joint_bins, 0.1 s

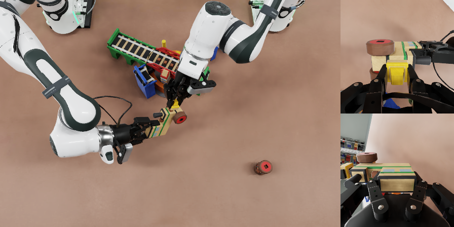R joints 0 55 32 -78 43 121 -42, 604 -50 155, -29 83 -48, 42 -34 -84, 64. L joints -49 19 5 -114 6 165 -74, 538 23 247, 42 -33 -85, 30 -83 47, 31. Camera 859 22 1059, -33 -1 -94, 0 100 -1

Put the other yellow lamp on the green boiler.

128 128 128 128 129 129 128 70 128 128 128 128 128 128 128 0
